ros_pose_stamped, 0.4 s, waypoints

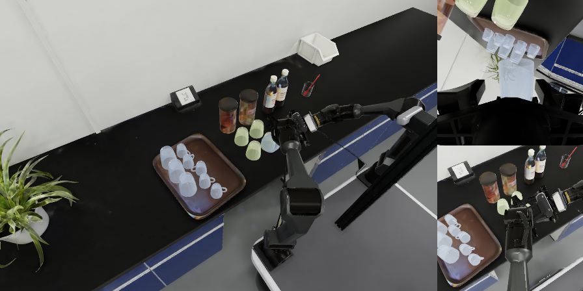R 319 11 204, 30 89 -34, -90 14 -41, 84. L 298 71 237, 37 -38 -85, 91 -5 42, 61. Camera -121 618 1002, 53 -33 -78, -53 -85 0
right_pose: {position: {x: 0.3190, y: 0.0114, z: 0.2042}, orientation: {x: -0.616, y: 0.538, z: 0.223, w: 0.530}}
right_gripper: {position: 0.0845}
left_pose: {position: {x: 0.2977, y: 0.0711, z: 0.2371}, orientation: {x: 0.723, y: 0.633, z: 0.013, w: 0.278}}
left_gripper: {position: 0.0606}

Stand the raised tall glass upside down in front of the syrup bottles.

right_pose: {position: {x: 0.3191, y: 0.0113, z: 0.2042}, orientation: {x: -0.617, y: 0.538, z: 0.223, w: 0.529}}
right_gripper: {position: 0.0854}
left_pose: {position: {x: 0.3006, y: 0.0695, z: 0.2457}, orientation: {x: 0.721, y: 0.628, z: 0.022, w: 0.293}}
left_gripper: {position: 0.0198}
